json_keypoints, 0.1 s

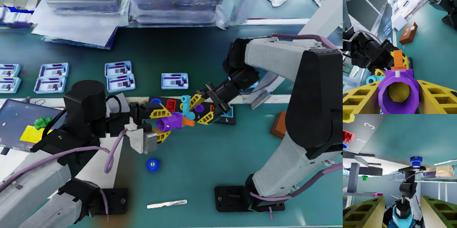R 235 -79 116, -38 74 -56, -86 -51 -8, 43. L 179 10 189, 12 -96 -25, -76 7 -64, 38. Camera 22 2 590, 41 -1 -91, -2 -100 0
{"right": {"points": [281.0, -167.8, 182.6, 261.8, -63.4, 118.4, 208.0, -95.2, 113.5]}, "left": {"points": [165.0, 125.6, 219.0, 157.4, 12.5, 170.2, 201.6, 8.3, 207.7]}}

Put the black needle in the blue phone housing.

{"right": {"points": [279.2, -168.7, 185.5, 261.9, -62.8, 123.0, 206.8, -94.1, 117.7]}, "left": {"points": [165.1, 125.6, 219.2, 164.4, 11.8, 176.2, 194.7, 8.9, 201.9]}}
